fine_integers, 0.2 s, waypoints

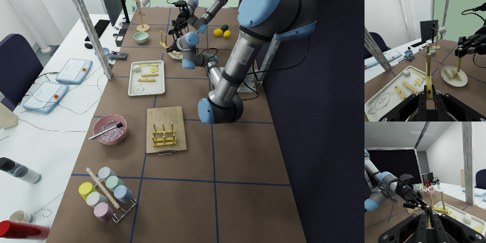R 467 -144 316, 41 89 -20, 87 -44 -20, 9. L 494 -24 246, 49 -61 -62, -78 -62 -1, 18. Camera 357 1109 1015, 3 -57 -82, -100 -4 -1
46726,-14449,31599,-17542,-8915,-12561,879,49425,-2428,24566,22792,-11103,11081,1784

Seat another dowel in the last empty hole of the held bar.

47839,-8585,35610,-15957,-7559,-13638,0,49423,-2422,24523,22789,-11101,11084,21
